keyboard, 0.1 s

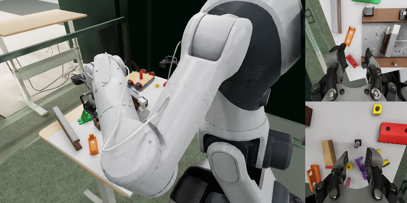R 114 619 1010, -45 88 15, 44 7 90, 38. L -214 482 591, -33 87 37, 75 0 66, 39. Camera 698, 0 60 80, 100 0 0

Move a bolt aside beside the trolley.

R> f5 i1 x1
